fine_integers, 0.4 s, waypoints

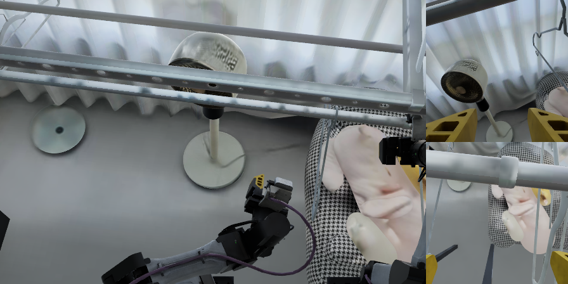R 274 -277 318, 48 0 -88, 1 -100 1, 94. L 227 40 231, 96 -20 -20, -24 -95 -20, 41. Camera -248 179 1445, 43 0 -90, 1 -100 0
27429,-27666,31827,30373,160,7732,9440,22665,3955,23094,-23810,4952,-19868,4053

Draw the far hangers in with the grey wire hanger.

27430,-27666,31828,30374,160,7732,9440,19631,1227,22943,-24032,2917,-22486,3981
